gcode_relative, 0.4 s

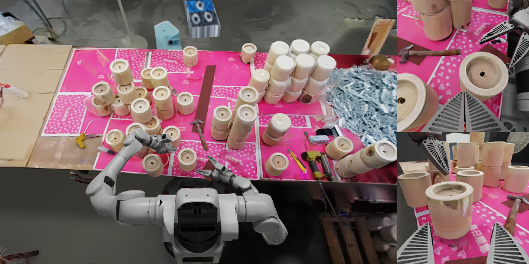R 399 -39 88, 57 72 -39, 79 -62 -1, 118. L 467 139 159, 11 -54 -84, -97 -23 1, 0. Camera -133 3 1525, 47 -1 -88, -2 -100 0

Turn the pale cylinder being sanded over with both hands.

T1 G91 G1 X-5.4 Y17.8 Z-1.0 A0.6 B-0.4 C1.1 S119.7
T2 G91 G1 X4.2 Y-2.4 Z-4.9 A0.1 B-0.3 C-1.2 S0.0
